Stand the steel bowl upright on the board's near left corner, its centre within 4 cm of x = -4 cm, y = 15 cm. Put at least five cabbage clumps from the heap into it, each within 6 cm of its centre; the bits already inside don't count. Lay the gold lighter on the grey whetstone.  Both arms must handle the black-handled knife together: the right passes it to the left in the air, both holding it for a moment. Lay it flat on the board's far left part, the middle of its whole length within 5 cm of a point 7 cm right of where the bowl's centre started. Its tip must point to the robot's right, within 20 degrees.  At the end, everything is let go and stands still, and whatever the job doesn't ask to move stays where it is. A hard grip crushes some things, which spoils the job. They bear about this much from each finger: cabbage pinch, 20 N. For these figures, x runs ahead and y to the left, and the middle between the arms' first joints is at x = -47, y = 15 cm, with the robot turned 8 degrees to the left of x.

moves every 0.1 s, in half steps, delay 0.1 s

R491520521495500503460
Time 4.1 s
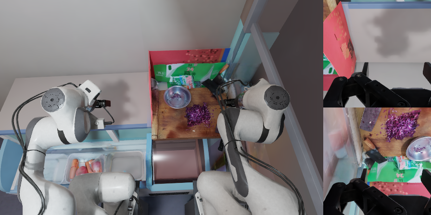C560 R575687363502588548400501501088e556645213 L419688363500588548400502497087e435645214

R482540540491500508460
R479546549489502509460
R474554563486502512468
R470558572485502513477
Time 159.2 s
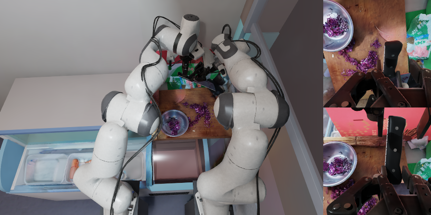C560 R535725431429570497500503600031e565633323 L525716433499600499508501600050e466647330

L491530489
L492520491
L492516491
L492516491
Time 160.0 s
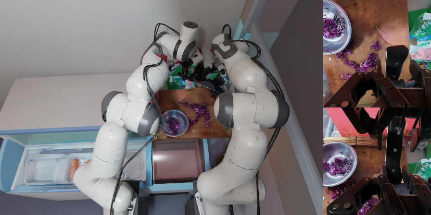C560 R535725431429570497500504600031e565633323 L525723433499600499509501600050e467647330

L491506492
L492502493
L492500493
L492498493
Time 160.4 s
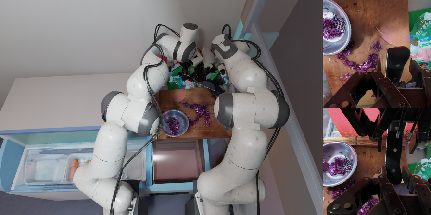C560 R535725431429570497500504600031e565633323 L525725433499600499509501600050e466646330

L492498493
L490500490
L490504487
L491508489
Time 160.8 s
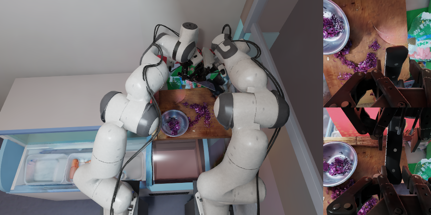C560 R535725431429570497500504600031e565633323 L525723433500600501509499600050e466645329

L496510493
L498508497
L501504502
hold
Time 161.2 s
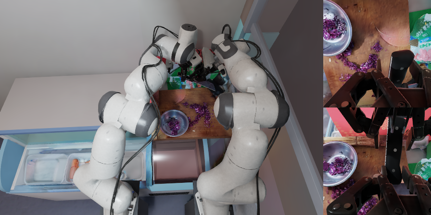C560 R535725431429570497500504600031e565633323 L524724432500600500508500600050e465644328

L502498503
L502498503
L502498503
L502498503
L502498503
L502498503
L502498503
L502498503
L502500503
hold
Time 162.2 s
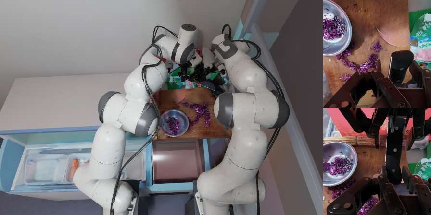C560 R535725431429570497500504600031e565633323 L524724432500600500508500600050e465644328

hold
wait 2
L503502501500502500460
L503502501500502500460
L503502501500502500460
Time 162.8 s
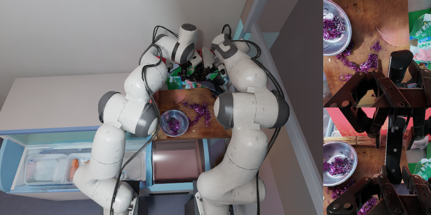C560 R535725431429570497500504600031e565633323 L524724432500600500509500600043e465644328

L501502502500500500461
L502504499498500501470
L502504499498500501470
L502504499498500501470
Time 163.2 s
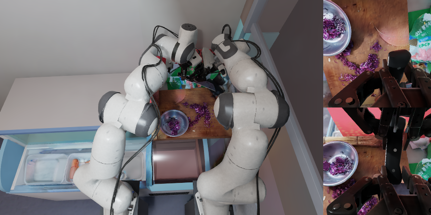C560 R535725431429570496499504600031e565633323 L524724432500600500509500600030e465644328

hold
hold
hold
hold
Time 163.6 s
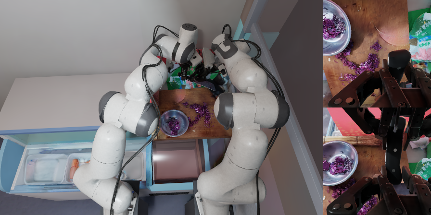C560 R536725431429570497499504600031e565633323 L525724432500600500509500600030e465644328

hold
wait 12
R491512500
R480526502
R470538503
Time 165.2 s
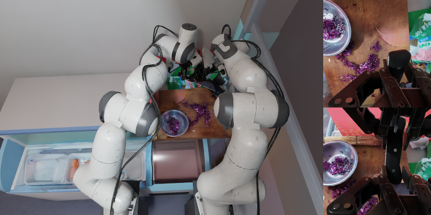C560 R535726431429570497499504600031e565633323 L524724432500600500509500600030e465645328

R461546504 L502498496
R464540502500502500518 L507492496
R472532500500502500518 L513486495
R477526499501500502518 L519480494
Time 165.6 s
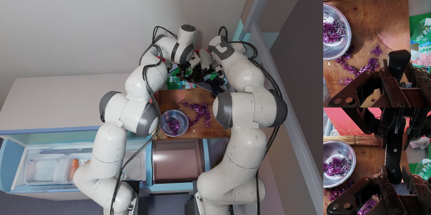C560 R532728432429571497500503600034e564634324 L522727433498600499508502600030e466645329

R488526495498500501510 L517480497504502495490
R498528492 L508480502504500495490
R498528492 L506480503504500495490
R500528491 L503484505
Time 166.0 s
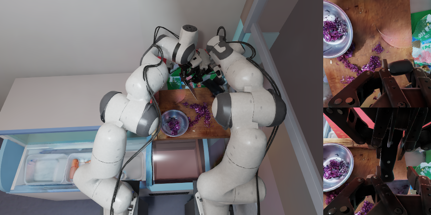C560 R530728433429570498499502600048e563634324 L524726431498600498510502600030e466645329

R502526492 L498488508
R505522493 L493492508
R506516494 L492496507
R504508495 L490500506
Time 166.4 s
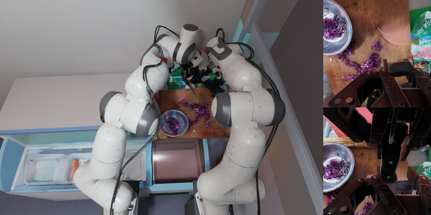C560 R530731432429570497500504600048e563635325 L526724431500600500510500600030e466644328

R503500498 L490502503
R503496498 L491504500
R503496498 L495504499
R527482499 L498502497
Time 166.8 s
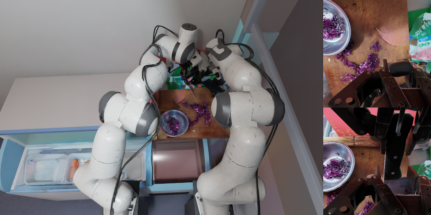C560 R530732432429570497500504600048e563635325 L524724432500600500509500600030e465644328

R551470496
R567460476502502496500
R573452454502504492500
R560458443500502491500
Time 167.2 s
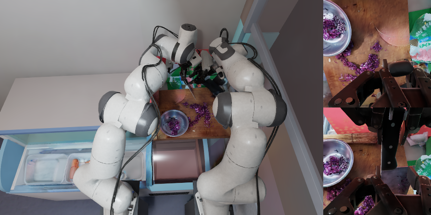C560 R536730432430571500503503600048e564634324 L524724432500600500509500600030e465644328

R546464419500504488500
R539472402500506484500
R535478392501510481500
R536478385500512479500
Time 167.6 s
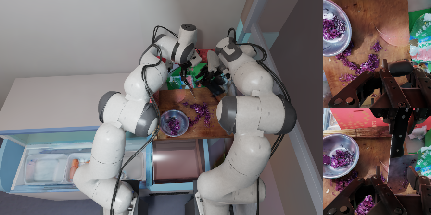C560 R544726425433574503507501600048e565628315 L524724432500600500509500600030e465644328

R534474382498514480500
R532472383497514479500
R528470383498512480500
R525470382498512480500
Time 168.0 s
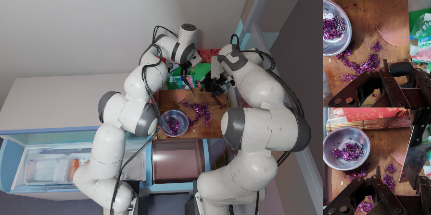C560 R549723412439579508513501599048e564621300 L524724432500600500509500600030e465644328

R522470386496512481500
R522468386496512481500
R523466388496512481500
R524466389497512483500
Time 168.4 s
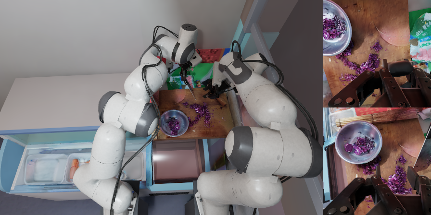C560 R552719397445583509518501598048e563618283 L524724432500600500509500600030e465644328

R527466390497512483500
R527470395497512483500
R523472404497512483500
R519476416497510486500
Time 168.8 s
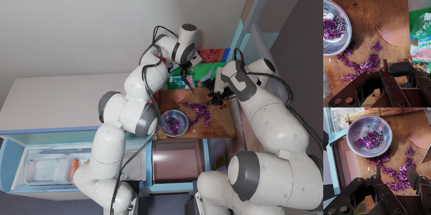C560 R555714384451586511523500597048e562618266 L524724432500600500509500600030e465644328

R516480427497508486500
R514484437496506489500
R515486445494504490500
R514488453495504491500
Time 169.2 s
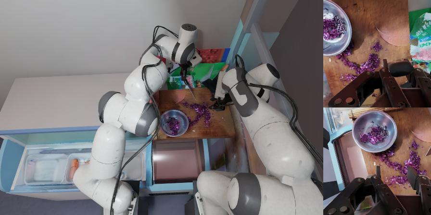C560 R556712376454588514527499596048e560619255 L524724432500600500509500600030e465644328

R513490458495504491500
R512490461495502491500
R510490462495502491500
R511490464495502491500
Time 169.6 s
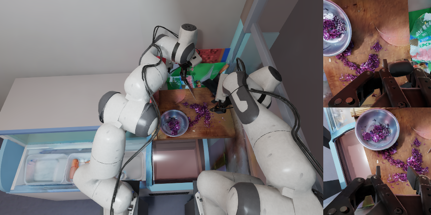C560 R557711373456589514528499596048e559621250 L524724432500600500509500600030e465644328

R512492468493502492500
R512494472493502492500
R510494478493502492500
R510496481493502492500
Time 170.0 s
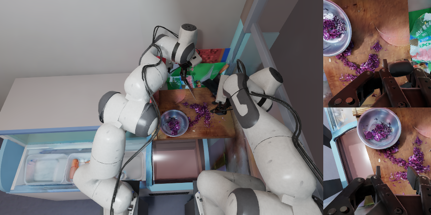C560 R557710370457589514529498596048e558622247 L524724432500600500509500600030e465644328

R509496483494500494500
R509496483494500494500
R508496486497500495500
R507494492
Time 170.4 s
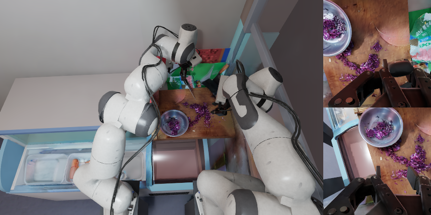C560 R558710369458590513529500596048e557622247 L524724432500600500509500600030e465644328

R502496496
hold
hold
hold
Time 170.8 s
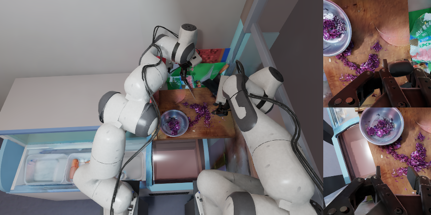C560 R558709368460591513529500596048e557623245 L524724432500600500509500600030e465644328

hold
L529510502500494500490
L558520501500488500490
L557520502500486500490
L558530504500484500490
L551536508500482500490
L520540511500484500490
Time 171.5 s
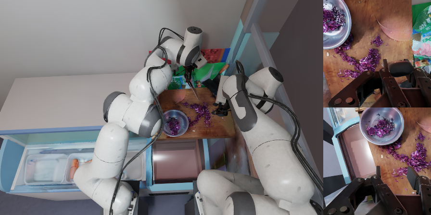C560 R558709368460591513529500596048e557623245 L531728431500600500506500600030e468647329

L495544512500488500490
L460544511500490504490
L435542507499492507490
L420554502499494507490
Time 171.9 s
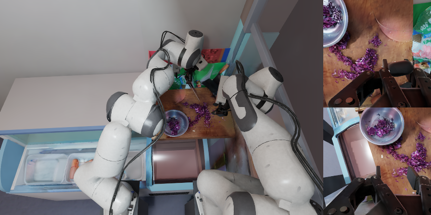C560 R558709368460591513529500596048e557622245 L531733432499600500503500600030e470649330

L408564497499496510490
L425556490499498507490
L429562485499500510490
L432566481499500510490
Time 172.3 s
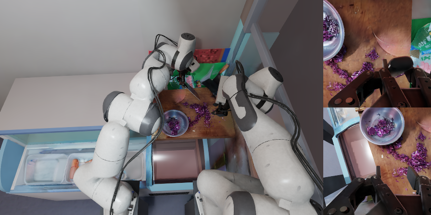C560 R558710368460591512529500596048e557622246 L521739435496600500500500600030e467648331

L435562479500500512490
L435572479500502512490
L435578479498502513490
L442572480497502511490
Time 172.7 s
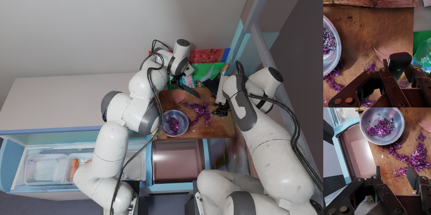C560 R558710368460591512529500596048e557622246 L512748435492600501499499600030e466648331

L460582482497502511490
L475592484499502510490
L488600486499502510490
L500608488499502510490
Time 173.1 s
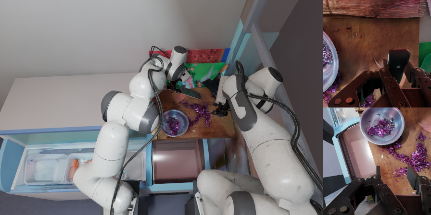C560 R558710368460591512529500596048e557622246 L507759433488599500500500600030e466649332

L508606491499500510490
L514598492500500509490
L515572494499498507490
L513558499501498506490
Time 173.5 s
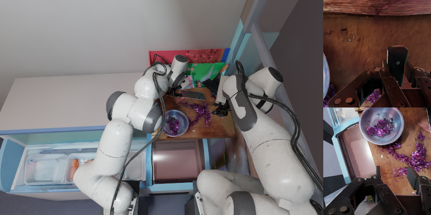C560 R558710368460591513529500596048e557622246 L507773432486599500501501600030e469655335

L511548503501498506490
L509538504501496506490
L506536503500496504490
L506534503500496504490
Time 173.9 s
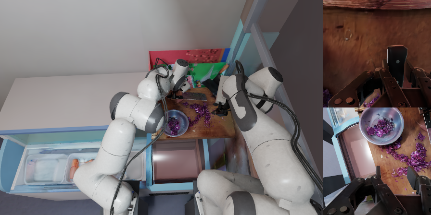C560 R558710368460591513529500596048e557622246 L508779432485599500502501600030e470658337

L506532503
L506530503
L507524496
L506520490
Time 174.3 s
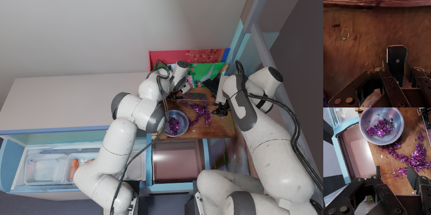C560 R558710368460591513529500596048e557622246 L509783432485599499502501600030e471660338

L505516485
L505514485
L504512486
L502510487
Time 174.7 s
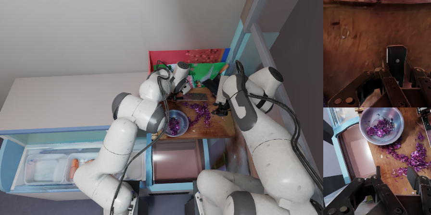C560 R558710368460591513529500596048e557622246 L509784432485599500502501600030e471661338

L500508488
L499508489
L499508489
L500506491
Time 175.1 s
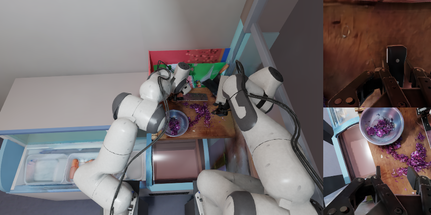C560 R558710368460591513529500596048e557622246 L510784431484599500501500600030e472661338

L499504494
L498502497
hold
hold
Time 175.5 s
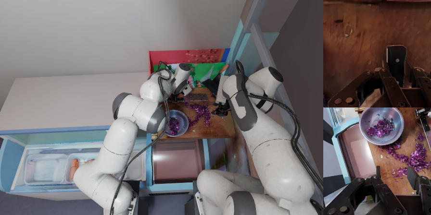C560 R558710368459591513529500596048e557622246 L510785430483599500500500600030e472661338

hold
hold
hold
hold
hold
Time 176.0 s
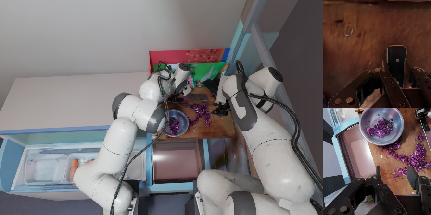C560 R558710368459591513529500596048e557622246 L510785430483599499500501600030e471661338

hold
L498498501500502500515
L498498501500502500515
L498498501500502500515
L500498500500500500510
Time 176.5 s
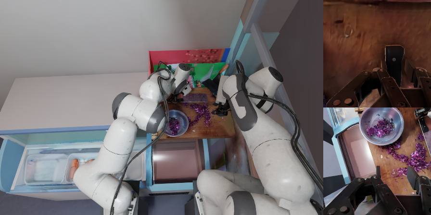C560 R558710368459591513529500596048e557622246 L509785430483599500500500600040e471661338

hold
hold
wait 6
L502468499
L500434500
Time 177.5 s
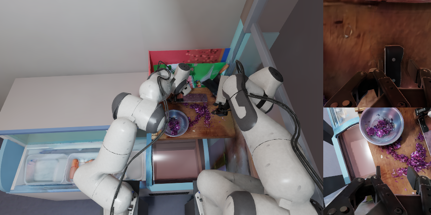C560 R558710368459590513529500596048e557622246 L509785430483599500500500600045e471660338

L499392489499500498500
L496364477499498498500
L492356445498494492500
L487360417498490488500
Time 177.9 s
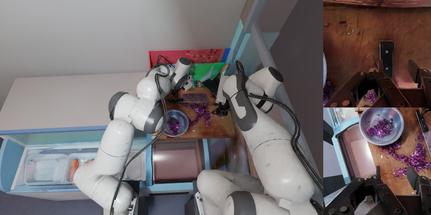C560 R558710368459590513529500596048e557622246 L511771431485599502500498600045e469654334

L482374388495486482500
L480384371495482480500
L478400372495480480500
L479410383497478479500
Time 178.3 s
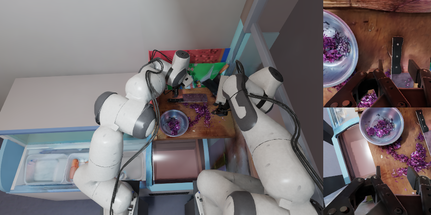C560 R558710368459590513529500596048e557622246 L510752420492600501497499600045e463639323

L482444416500482484500
L486472448500486488500
L491494473501490493500
L499506489500490496500
